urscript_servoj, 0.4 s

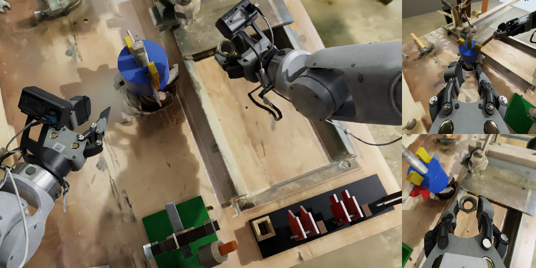R joints 35 -62 -60 -95 40 11 -12, 591 -125 129, 73 40 -56, 45 -89 -5, 42. L joints -46 -71 88 -110 -33 -6 54, 513 141 189, 71 -63 -31, -66 -75 0, 25. Camera 223 42 798, 30 -9 -95, -29 -96 0
servoj([0.6045, -1.0805, -1.0493, -1.6629, 0.7041, 0.1851, -0.2181]) # right
rq_move(166) # right
servoj([-0.8018, -1.2393, 1.5286, -1.9267, -0.5797, -0.1018, 0.9422]) # left
rq_move(202) # left

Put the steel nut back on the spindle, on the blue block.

servoj([0.6562, -1.2172, -0.8946, -1.6210, 0.8375, 0.2857, -0.1285]) # right
rq_move(254) # right
rq_move(201) # left
